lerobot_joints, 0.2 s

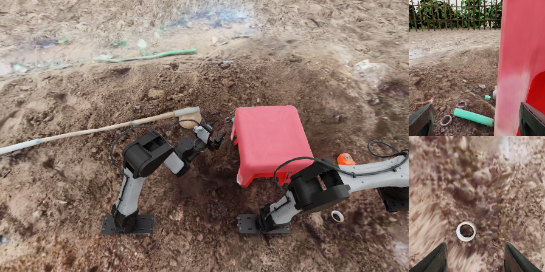R joints -82 93 93 -71 10 11, 23 -621 606, -12 -35 -93, -99 9 10, 46. L joints -44 122 45 83 2 -1, 368 -94 530, 70 -71 9, -71 -70 1, 69. Camera -170 -36 1296, 55 0 -84, 0 -100 0
{"right_j1.pos": -81.6, "right_j2.pos": 92.5, "right_j3.pos": 92.6, "right_j4.pos": -70.7, "right_j5.pos": 9.8, "right_j6.pos": 10.8, "right_grip.pos": 47, "left_j1.pos": -43.5, "left_j2.pos": 122.2, "left_j3.pos": 44.7, "left_j4.pos": 82.7, "left_j5.pos": 2.0, "left_j6.pos": -1.0, "left_grip.pos": 71}

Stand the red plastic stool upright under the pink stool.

{"done": true}
